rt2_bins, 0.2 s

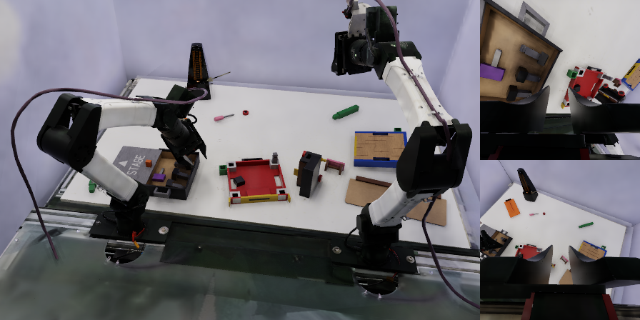R 329 -191 346, 84 39 -37, 43 -90 1, 34. L 226 180 78, 53 -15 -84, 46 -78 43, 40. Camera -714 -79 863, 77 11 -63, 14 -99 0

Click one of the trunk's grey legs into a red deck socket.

0 128 128 128 128 128 128 158 124 136 126 128 147 149 143
